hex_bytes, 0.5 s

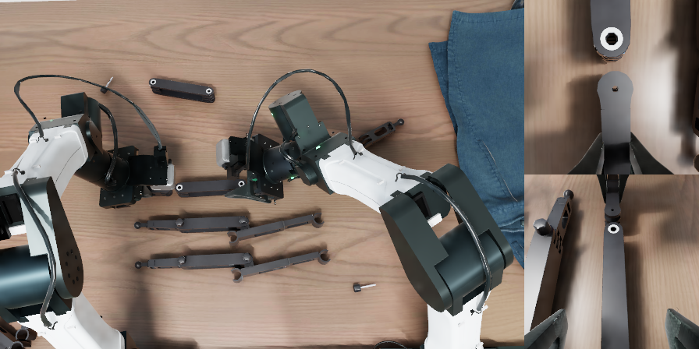R -73 842 295, -81 59 -3, -5 -1 100, 59. L -233 879 286, 34 94 0, 4 -1 -100, 13. Camera 907, -2 94 34, 100 2 0

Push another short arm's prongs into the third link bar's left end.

79C7BD8B18327CB829596800800800800800800FFF
